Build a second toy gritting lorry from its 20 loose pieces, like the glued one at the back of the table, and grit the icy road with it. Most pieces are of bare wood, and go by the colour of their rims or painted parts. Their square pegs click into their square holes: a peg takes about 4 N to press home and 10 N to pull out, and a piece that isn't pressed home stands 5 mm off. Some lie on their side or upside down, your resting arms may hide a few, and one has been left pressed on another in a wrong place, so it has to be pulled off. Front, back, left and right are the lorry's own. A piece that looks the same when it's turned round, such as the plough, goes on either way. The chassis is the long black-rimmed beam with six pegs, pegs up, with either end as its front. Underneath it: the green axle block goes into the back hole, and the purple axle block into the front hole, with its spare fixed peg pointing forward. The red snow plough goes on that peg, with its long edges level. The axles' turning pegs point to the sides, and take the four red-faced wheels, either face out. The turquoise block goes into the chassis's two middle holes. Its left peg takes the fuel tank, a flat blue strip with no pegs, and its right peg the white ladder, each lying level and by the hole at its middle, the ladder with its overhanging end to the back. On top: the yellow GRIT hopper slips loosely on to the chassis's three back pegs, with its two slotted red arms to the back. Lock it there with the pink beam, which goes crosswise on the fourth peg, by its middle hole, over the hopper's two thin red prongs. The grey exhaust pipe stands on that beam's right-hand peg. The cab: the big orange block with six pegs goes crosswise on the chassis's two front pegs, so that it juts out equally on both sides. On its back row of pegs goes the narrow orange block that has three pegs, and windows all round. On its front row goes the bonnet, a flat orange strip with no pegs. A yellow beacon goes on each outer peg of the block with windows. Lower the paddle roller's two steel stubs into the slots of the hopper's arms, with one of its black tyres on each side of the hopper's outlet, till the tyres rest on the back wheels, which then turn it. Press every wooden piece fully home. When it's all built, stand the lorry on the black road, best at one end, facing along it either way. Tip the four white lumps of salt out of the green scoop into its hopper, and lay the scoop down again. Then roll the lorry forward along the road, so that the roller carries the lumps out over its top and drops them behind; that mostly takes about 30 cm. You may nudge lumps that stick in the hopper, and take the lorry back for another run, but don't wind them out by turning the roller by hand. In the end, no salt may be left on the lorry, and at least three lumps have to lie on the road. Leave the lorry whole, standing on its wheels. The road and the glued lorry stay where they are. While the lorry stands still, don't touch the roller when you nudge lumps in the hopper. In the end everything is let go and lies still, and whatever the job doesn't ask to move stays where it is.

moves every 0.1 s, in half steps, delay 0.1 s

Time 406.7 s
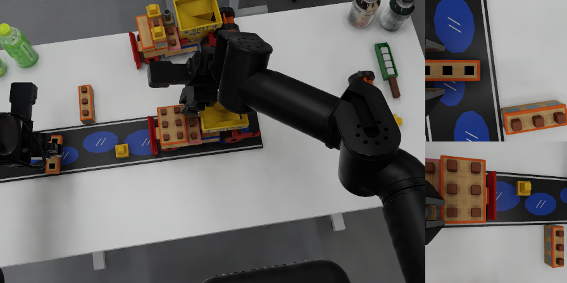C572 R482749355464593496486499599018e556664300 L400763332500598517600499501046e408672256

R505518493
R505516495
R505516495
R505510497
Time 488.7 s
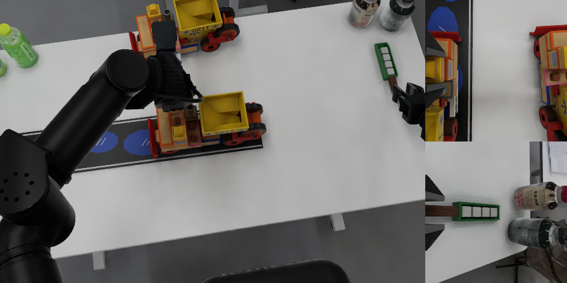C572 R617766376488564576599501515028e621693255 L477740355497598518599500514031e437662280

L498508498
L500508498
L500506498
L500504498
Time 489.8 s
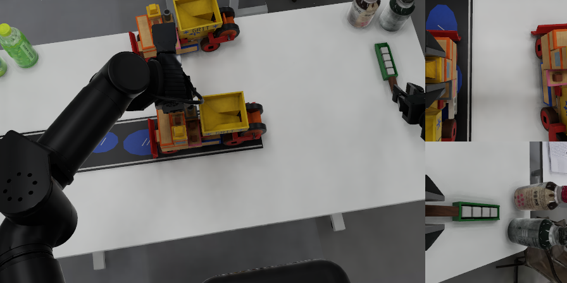C572 R617766376488564576599501515028e621693255 L477743355497598518599500514031e438663280

L495518493
L495516491498500502490
L495516491
L495516491
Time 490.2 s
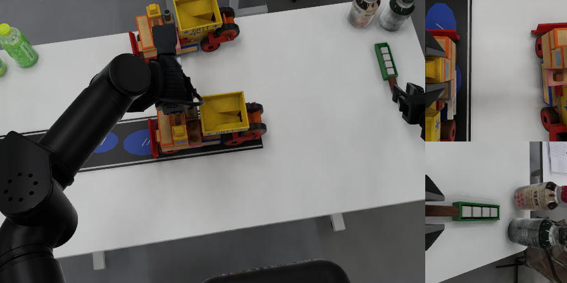C572 R617766376488564576599501515028e621693255 L477743355497598519599500514031e438663280

L497510493
L499504496
L499498496
L498494498
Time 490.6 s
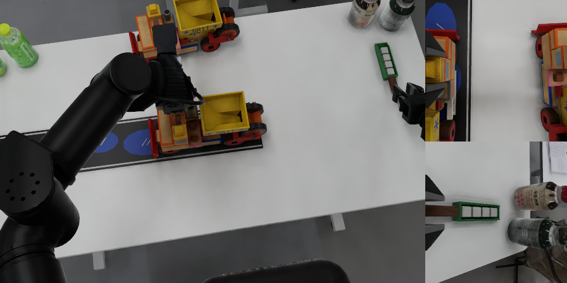C572 R617766376488564576599501515028e621693255 L478743355497598518599500515031e438663280

L496496497
hold
hold
hold
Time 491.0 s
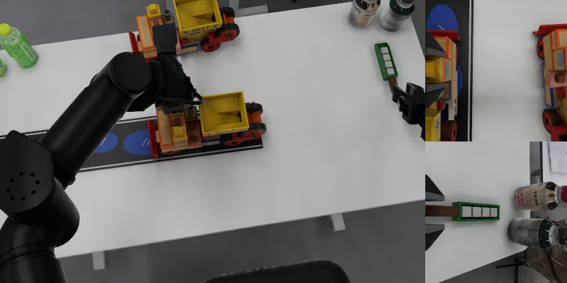C572 R617766376488564576599501515028e621693256 L477743354497598517599501515031e438663280

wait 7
R496512513500502498500 L500504500502500500514
R492524527 L500506500500500500511
R487526532500504500500 L500502500500500500509
R493520531 L500496498
R496514526 L499482496
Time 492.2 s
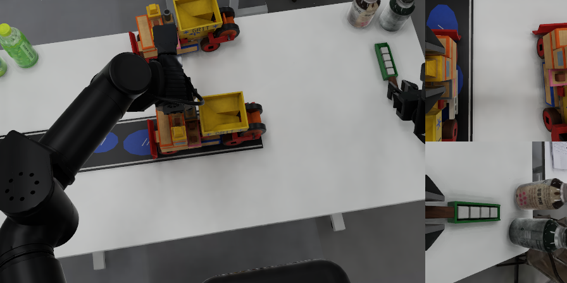C572 R616771381490564576599500514028e615695261 L478743354497598518599501514040e437663280

R497510518 L497472495
R498506512 L498472500
R499504506 L498484500
R499502504 L498488500
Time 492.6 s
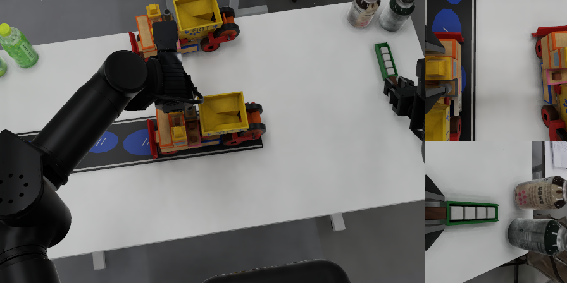C572 R615772384490564576599500513028e612695265 L478737353497598518599501514040e435662280

R499502504 L496488499
L498486500
L498486500
R500502502 L498488500
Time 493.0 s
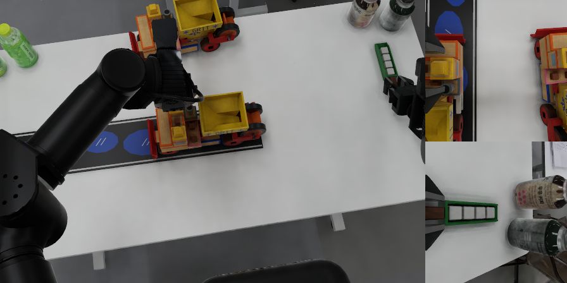C572 R615773384490564576599500513028e611695266 L478735353497598518599501514040e434661280

L498488500
L498492500
R502500500500500500472 L498498502
R502500500500500500472 L496502501
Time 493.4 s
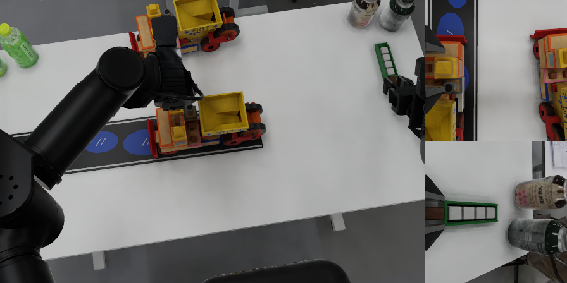C572 R615773384490564576599500513023e611695266 L478733352497598518599501514040e433660280

R502500500500500500482 L496502501
R500500500500500500485
R500500500500500500485
R500500500500500500485
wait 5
R500488500502500500490 L471494491
R500476500506500501490 L444488483
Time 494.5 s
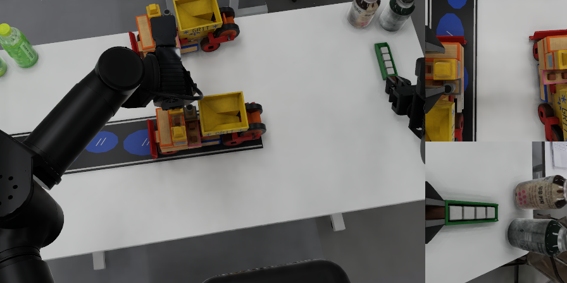C572 R615772384490564576599500514016e612695266 L476732352497598518599501514040e431660278

R504476501506500501490 L446488483
R487474492504490501490 L450486484
R468466487506480501490 L442484480
R472470485504482501490 L448486485
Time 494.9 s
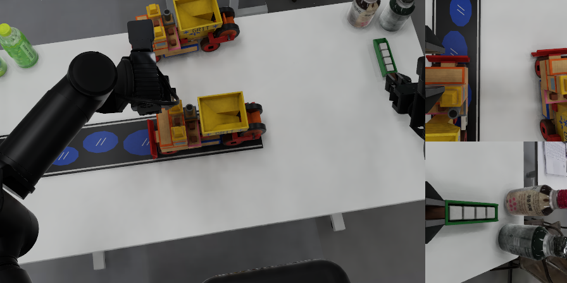C572 R611766384483560578598500521016e615694262 L463730348496598518599501514040e422659274

R466478482502480500490 L450484486
R453476480500472500490 L444482483
R461480481500476500490 L447484487
R462480482500478500490 L447484487
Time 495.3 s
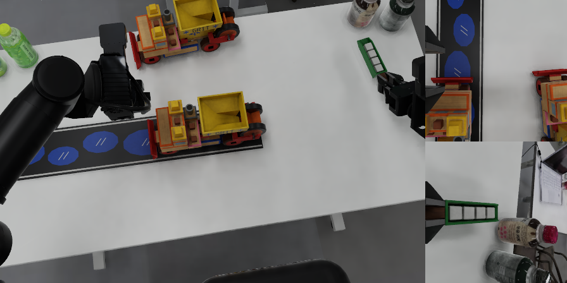C572 R603761381471559575593500536016e619692259 L452728345496598518599501515040e415657269

R453478478500474500490 L442482482
R460480483500476500490 L445484487
R459478481500474500490 L477490494
R447472479500468500490 L500496498
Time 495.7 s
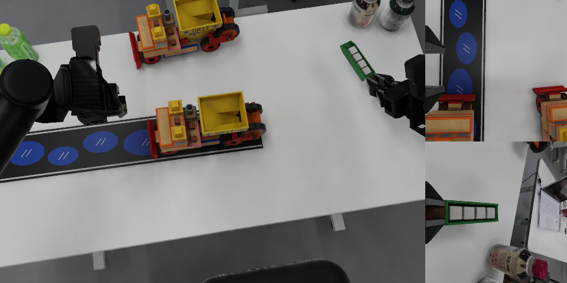C572 R595757377459559569586501550016e622690258 L443726343496598518599501515040e410655266

R462474488502478498490 L504496501
R462476488502480498490 L502498500
R448472481500470500490
R462476488500478500490
